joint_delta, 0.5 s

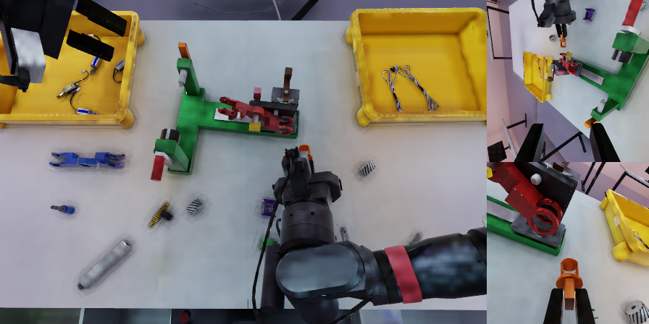R joints -47 -33 94 -105 36 99 1, 295 -125 69, 87 -14 -47, 6 -92 39, 9. L joints -62 71 -34 -79 124 77 -111, 410 185 297, -3 -76 -65, -12 65 -75, 43. Camera 143 3 602, 29 0 -96, 1 -100 0

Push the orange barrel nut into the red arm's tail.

R578599497607703524709491 L500500500500500500500501
